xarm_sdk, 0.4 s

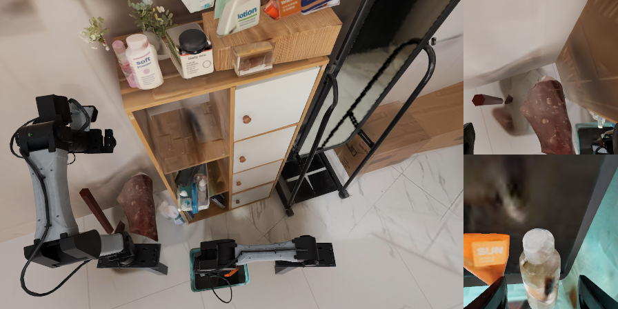R 27 -17 130, 20 -17 -97, 95 27 15, 51. L 280 359 864, 48 2 -88, 3 -100 0, 98. Camera -138 -42 1548, 48 -1 -88, -1 -100 1
right.set_servo_cartesian([26.6, -17.1, 129.7, 171.1, 12.2, 103.9])
right.set_gripper_position(441)
left.set_servo_cartesian([280.3, 358.7, 863.7, -179.8, -28.6, 1.5])
left.set_gripper_position(850)

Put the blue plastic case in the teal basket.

right.set_servo_cartesian([28.3, 10.9, 238.6, 166.0, -0.5, 90.2])
right.set_gripper_position(446)
left.set_servo_cartesian([280.4, 358.7, 863.9, -179.8, -28.6, 1.5])
